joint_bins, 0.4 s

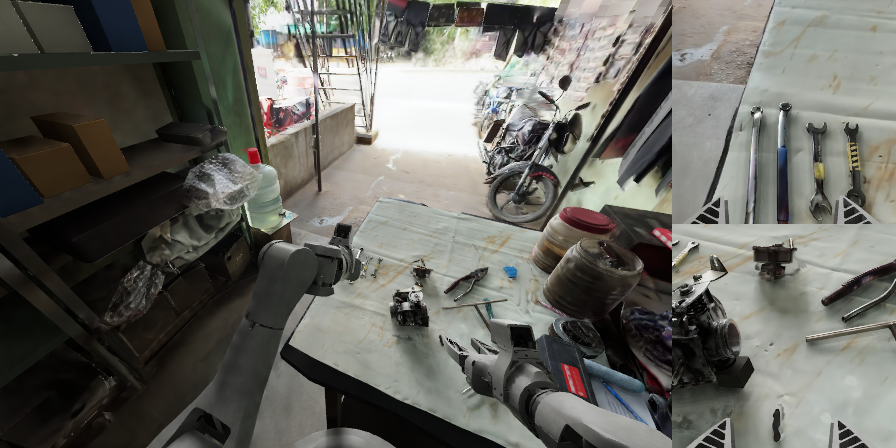R joints -106 -12 13 -163 34 -58 -22, 346 -267 93, 73 -4 -68, -6 -100 -1, 53. L joints 42 -2 24 -120 -31 79 34, 589 -23 112, 70 -22 -68, -30 -95 0, 59. Base. Camera 53 26 649, 81 -1 -59, -1 -100 0

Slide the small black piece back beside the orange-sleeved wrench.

128 127 130 128 130 128 127 114 128 128 128 128 128 128 128 127 128 128 128
